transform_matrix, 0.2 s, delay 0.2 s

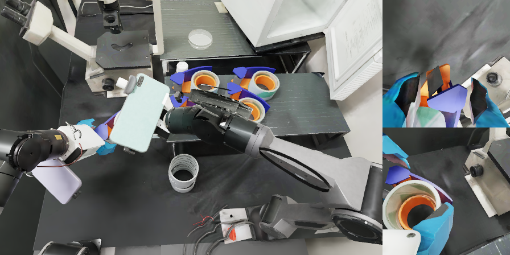R 303 83 187, 49 58 -65, 85 -48 21, 95. L 302 174 140, 48 -13 -87, 71 64 30, 55. Camera -3 5 714, 45 -14 -88, -18 -98 7
right matrix: 0.191 0.849 0.492 0.303 0.659 -0.482 0.577 0.083 0.728 0.214 -0.652 0.187; gripper: 0.095
left matrix: -0.514 0.710 0.482 0.302 0.758 0.639 -0.133 0.174 -0.402 0.297 -0.866 0.140; gripper: 0.055

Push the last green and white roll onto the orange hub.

right matrix: 0.289 0.834 0.469 0.308 0.652 -0.531 0.541 0.083 0.700 0.150 -0.698 0.160; gripper: 0.061
left gripper: 0.024
